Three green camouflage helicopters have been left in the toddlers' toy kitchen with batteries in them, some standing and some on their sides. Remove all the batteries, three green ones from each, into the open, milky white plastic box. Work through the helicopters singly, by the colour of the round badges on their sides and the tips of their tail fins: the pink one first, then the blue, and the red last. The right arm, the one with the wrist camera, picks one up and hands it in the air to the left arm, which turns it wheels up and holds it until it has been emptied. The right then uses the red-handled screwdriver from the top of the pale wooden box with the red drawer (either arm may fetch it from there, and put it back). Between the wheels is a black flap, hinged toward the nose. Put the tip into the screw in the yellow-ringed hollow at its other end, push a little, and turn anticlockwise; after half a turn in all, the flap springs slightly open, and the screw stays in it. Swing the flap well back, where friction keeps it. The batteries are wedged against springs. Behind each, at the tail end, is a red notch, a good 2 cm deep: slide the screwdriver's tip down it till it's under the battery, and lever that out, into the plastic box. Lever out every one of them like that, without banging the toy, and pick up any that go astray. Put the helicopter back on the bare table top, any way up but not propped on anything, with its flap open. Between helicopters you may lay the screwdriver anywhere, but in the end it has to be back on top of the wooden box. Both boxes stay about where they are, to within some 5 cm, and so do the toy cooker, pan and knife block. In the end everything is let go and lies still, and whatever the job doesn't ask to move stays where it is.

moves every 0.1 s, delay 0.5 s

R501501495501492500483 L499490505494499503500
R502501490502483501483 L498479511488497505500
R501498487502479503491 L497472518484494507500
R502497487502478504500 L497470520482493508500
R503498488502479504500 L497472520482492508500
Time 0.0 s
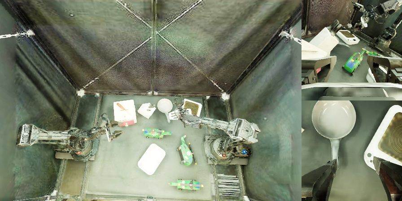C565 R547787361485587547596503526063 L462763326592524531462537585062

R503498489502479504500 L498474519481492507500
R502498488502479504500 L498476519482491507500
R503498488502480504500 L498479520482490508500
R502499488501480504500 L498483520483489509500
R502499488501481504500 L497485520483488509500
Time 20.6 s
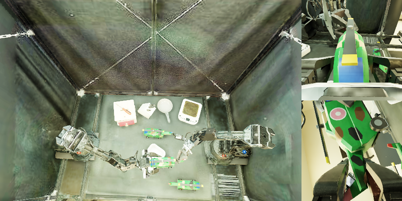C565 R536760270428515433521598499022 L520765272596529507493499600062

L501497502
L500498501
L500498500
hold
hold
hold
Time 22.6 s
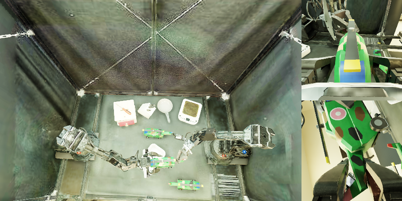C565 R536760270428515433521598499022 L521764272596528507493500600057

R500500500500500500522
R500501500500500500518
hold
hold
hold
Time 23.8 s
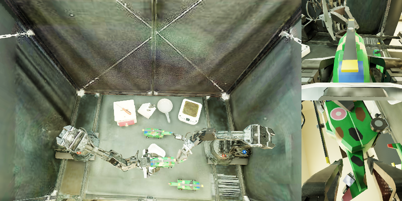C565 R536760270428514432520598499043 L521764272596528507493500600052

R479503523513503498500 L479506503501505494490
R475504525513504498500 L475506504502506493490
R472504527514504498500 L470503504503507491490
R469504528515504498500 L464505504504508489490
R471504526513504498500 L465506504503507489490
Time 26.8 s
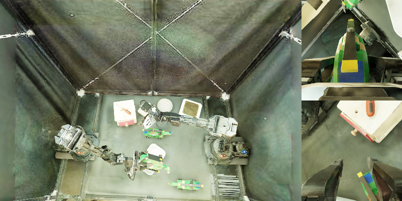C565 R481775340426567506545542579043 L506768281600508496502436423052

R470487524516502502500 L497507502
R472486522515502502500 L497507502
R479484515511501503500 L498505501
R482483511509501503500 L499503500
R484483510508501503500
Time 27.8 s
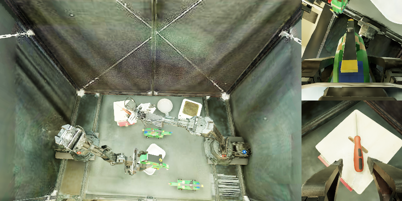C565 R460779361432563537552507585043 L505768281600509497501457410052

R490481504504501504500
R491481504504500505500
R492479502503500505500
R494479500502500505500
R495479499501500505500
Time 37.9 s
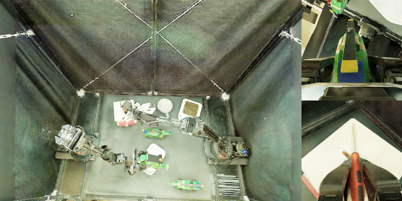C565 R453786369432558544553498585013 L505768282600509497501457410052

R511466465481508504490
R511467464481508504490
R511467464481508504490
R511468464481508504490
R512469465481508504490
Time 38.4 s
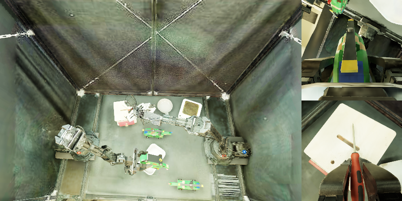C565 R464781363441572538565514575013 L505768282600509497501457410052

R512470465481508504490
R513470466481508504490
R513471467481508504490
R513471468481508504490
R514472470481509503490
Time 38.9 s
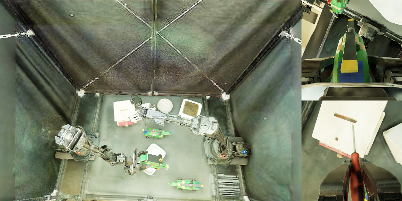C565 R473777350448582523576532556013 L505768282600509497501457410052

R515473472481509503490
R515473472481509503490
R515473473482509503490
R515475473482509503490
R516475472481510503490
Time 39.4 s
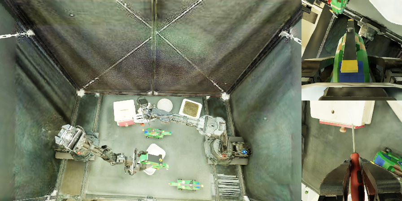C565 R481771336452588504584544532013 L505768282600509497501457410052

R515476472481510502490
R516476473481509502490
R515478473481509502490
R515478474481510502490
R516479473480510502490
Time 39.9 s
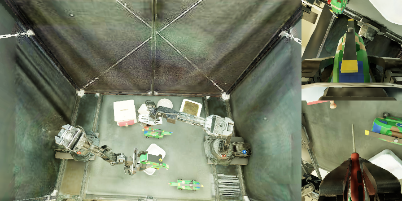C565 R490765325454587485588547504013 L505768282600509497501457410052

R516479473480509502490
R515480472480509501490
R515480473481510501490
R516481473481510501490
R516481473480510501490
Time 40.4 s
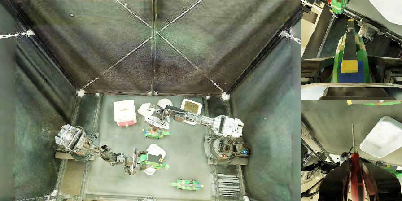C565 R498758314452581467588542476013 L505768282600509497501457410052

R515482474480510501490
R515483474480510501490
R516483474480510500490
R515483475480510500490
R508487484487507501490
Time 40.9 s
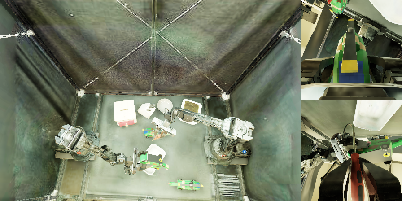C565 R507752303448570452583529452013 L505768282600509497501457410052

R506489485488506501490
R506491485488506500490
R507491485488506500490
R503491488491504501490
R500495489493503501490
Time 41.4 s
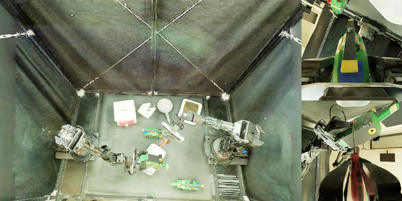C565 R515746293441556442575510435013 L505768282600509497501457410052

R498499489495502500490
R497501488496502500490
R497500488496502500490
R497500487496501500490
R496500487495501500490
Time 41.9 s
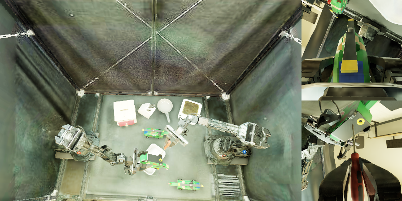C565 R519743289437547439569500428013 L505768282600509497501457410052

R496500489496501501490
R496498492
R496497494
R496496494
R496496494
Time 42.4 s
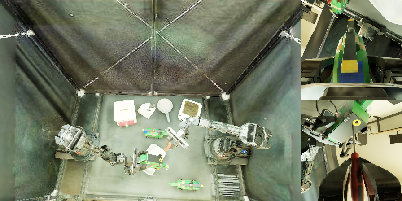C565 R519744287435544439567495426013 L505768282600509497501457410052

R496496494
R497497496
R497497498
R498498500
R498498500
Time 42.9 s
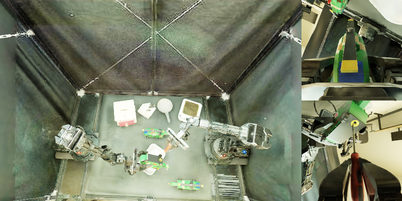C565 R519745286434543438565493425013 L505768282600509497501457410052

R498499500
hold
hold
hold
hold
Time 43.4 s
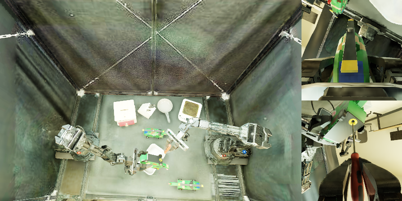C565 R519744284434542438566493425013 L505768282600509497501457410052

R503501501499500503490
R505502501498501506490
R508506502497502506490
R507507501497502504490
R504509500498502502490
R502508499
R503507499
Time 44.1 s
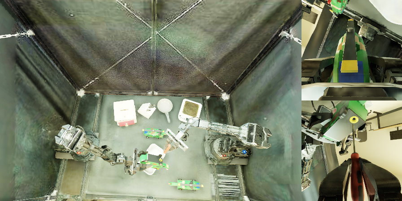C565 R518744284433540437567495426013 L505768282600509497501457410052

R503506501
R503506500
R503506500
R503506500
R502504500
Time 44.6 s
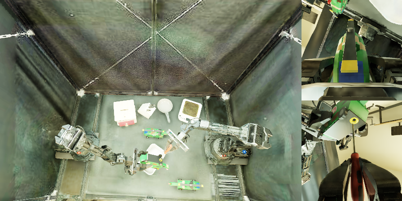C565 R519745284430534438566498424013 L505768282600509497501457410052

R502502500
hold
hold
hold
hold
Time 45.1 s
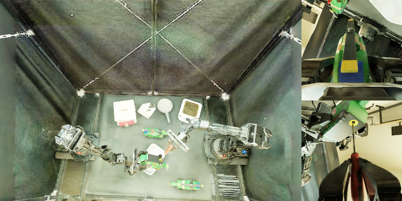C565 R519746284430534438565497424013 L505768282600509497501457410052

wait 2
R498504499
R496507497500500501490
R497507497503494504490
R498504497506487508490
R499500499508482510490
R499499501509481510490
R499499501509480510490
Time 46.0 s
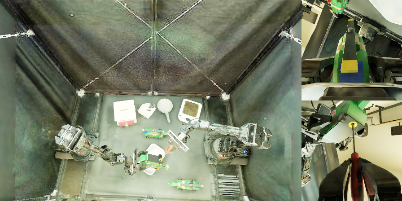C565 R520747284430534438565497424013 L505768282600509497501457410052

R499499500510480510490
R499498501510480510490
R499498500510480511490
R499499500510480511490
R499499500510480511490
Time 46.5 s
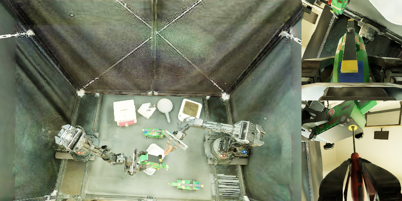C565 R520749282440532427579512440013 L505768281600509496501457410052

R499498500510480510490
R499498500510480511490
R499498500511480511490
R499498499511480511490
R499498499511480511490
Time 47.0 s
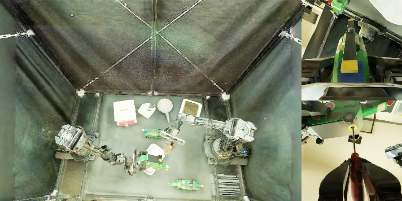C565 R522749282459534416590532469013 L505768281600509496501457410052

R500499499510479511490
R500498499510479512490
R500498499511479512490
R500498498511480511490
R500498498511480511490
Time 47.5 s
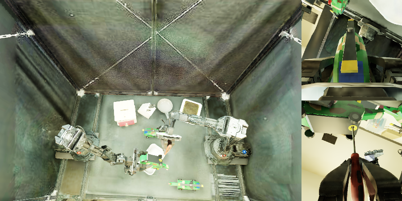C565 R523750283478541412588548501013 L505768281600509497501457410052

R500498498511479511490
R500498498511479511490
R500498498511479511490
R500498498511479511490
R500499498511480511490
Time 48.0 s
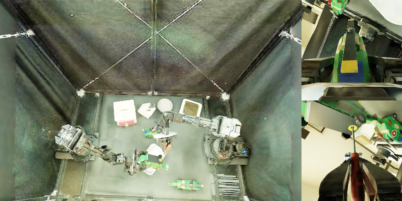C565 R524751284497551414573560532013 L505768281600509497501457410052

R501498498511480511490
R501498498511479511490
R500497499511479511490
R500497499511480512490
R499497499511480512490
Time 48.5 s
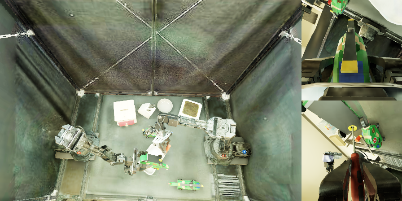C565 R525752285512563423549564560013 L505768281600509497501457410052

R499497499511480512490
R499496500511480512490
R498496499511480512490
R498495499511480512490
R498495500511481513490
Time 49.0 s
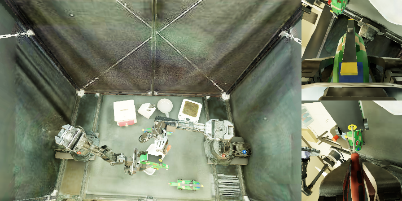C565 R526754286523575438517560578013 L505769281600509497501457410052

R499494500511481513490
R499493499511481513490
R499493499511481513490
R499493499510480514490
R499493499510480514490
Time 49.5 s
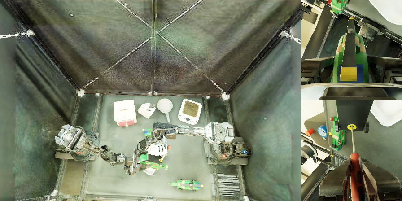C565 R525755288527586457483548586013 L505769281600509497501457410052

R499493499510481514490
R499493498510481513490
R500493498510481513490
R500494498510481513490
R500494498509480513490
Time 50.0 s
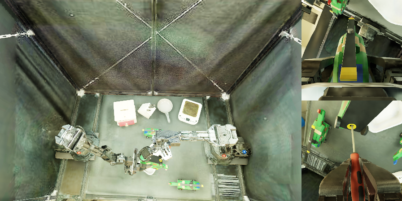C565 R524756290522595477450531581013 L505769281600509497501457410052

R500494498509480513490
R500494497509480513490
R501494497510480513490
R501495497510480513490
R500495497509480513490
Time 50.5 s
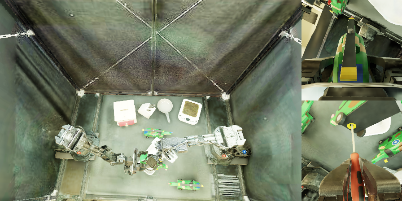C565 R522755291510599495425511565013 L505769281600509497501457410052

R500495496506486509490
R501496496503493504490
R501496497501498502490
R501495496
R501496496
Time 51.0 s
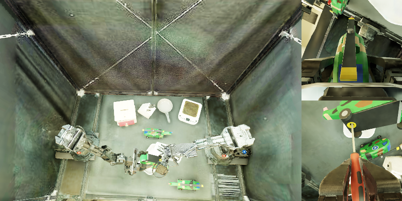C565 R521755292492599509409489539013 L505769281600509497501457410052

R501495496
R501496497
R501497498
R500499497
R500499497
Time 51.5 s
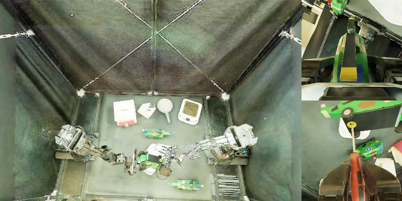C565 R520754292487598511407484532013 L505769281600509496501457410052

hold
L500501502
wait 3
R505489505
R511476511
R512479513495505500490
R510486513491510500490
R509495510488515500490
R507501510486518500490
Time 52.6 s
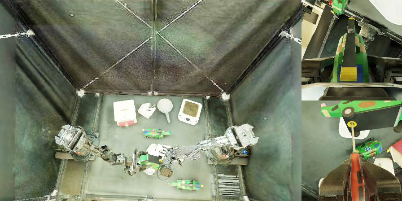C565 R521753292486598512406483531013 L505768281600509496500457410052

R506506511486519500490 L499500498
R507507511485520499490 L499500497
R506507509485519499490 L499501498
R506506509485519500490 L499501497
R506507508485519500490 L500501498
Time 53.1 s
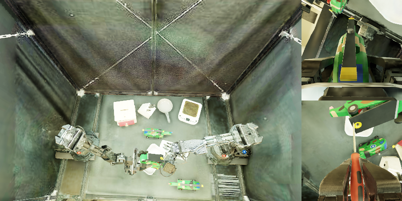C565 R526748292487599502410487541013 L505768282600509497501457410052

R506507507485519500490
R506508506485520499490
R507508506485520499490
R506508505485519499490
R506508505485519499490
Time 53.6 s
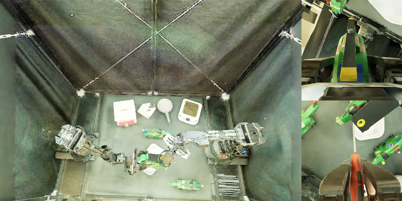C565 R531751292485597482423500564013 L505769282600509497501457410052

R505508504485520499490
R505507504485520499490
R505508503485519499490
R505508503485519498490
R505507502485519498490
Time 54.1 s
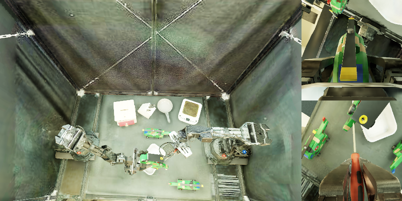C565 R535753290479591465442517580013 L505769282600509497501457410052

R504508502485520499490
R503507501485520499490
R503507501485520499490
R503507501485519499490
R502507501485519499490
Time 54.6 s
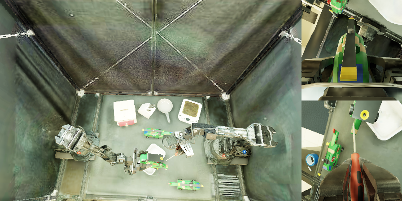C565 R539755286469582452465537586013 L505769282600509497501457410052

R501509500484518499490
R500511500483518500490
R499513500483516502490
R497514502485513503490
R497514503488510502490
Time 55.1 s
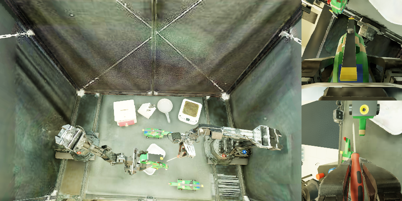C565 R542756281456570444487557581013 L505769282600509497501457410052

R496510505493507501490
R496510505494506501490
R496510504493507501490
R496511504491508501490
R497512503491507501490
